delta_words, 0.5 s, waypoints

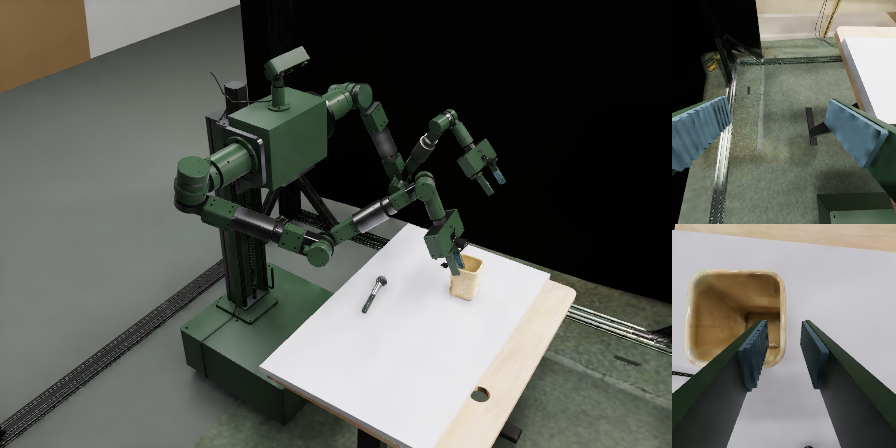R 350 1173 1490, 38 90 -22, -49 0 -87, 30. L 548 1166 1940, 56 71 -42, -60 0 -80, 86. Base. Head 0 49. Camera 1285, 0 56 83, 100 0 0

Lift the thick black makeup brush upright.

R left 73 up 30 near 3 tipnear 3 ccw 30 tipleft 10 open 8 L right 0 tipaway 0 B500500501 E500499
